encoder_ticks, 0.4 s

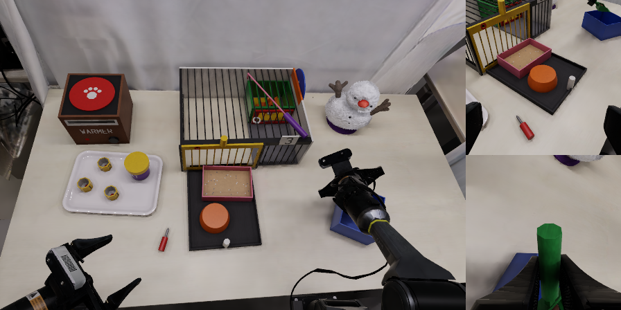R joints -3 84 -40 -62 27 29, 335 -409 154, 53 -43 -73, 15 -80 59, 16. L joints -51 13 -16 -4 33 2, 109 158 231, 56 -70 -44, -78 -63 1, 99. Camera 3 3 867, 48 -11 -87, -3 -99 10
2018,3006,1592,1345,2352,2373,16,1463,2197,1866,2002,2423,2067,99

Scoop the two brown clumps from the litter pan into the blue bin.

1793,2881,1714,1296,2004,2418,0,1463,2197,1866,2002,2423,2067,100
